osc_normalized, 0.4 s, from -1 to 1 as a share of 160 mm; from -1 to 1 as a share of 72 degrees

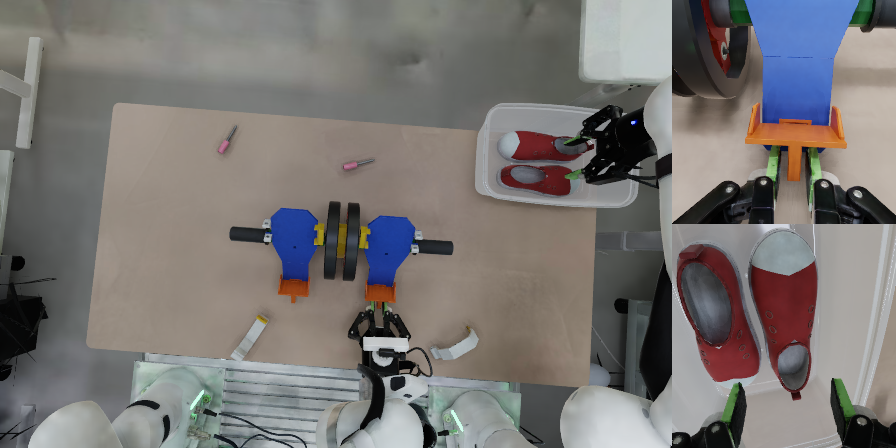R 651 -459 132, -15 21 -97, -99 2 16, 67. L 316 -97 40, 82 -1 -58, 0 -100 1, 19. Camera 448 11 819, 5 0 -100, 8 -100 0

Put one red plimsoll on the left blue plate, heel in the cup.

[0.000, 0.000, 0.000, 0.000, 0.000, 0.000, -0.57, -0.033, 0.000, 0.025, 0.000, 0.000, 0.000, 0.54]
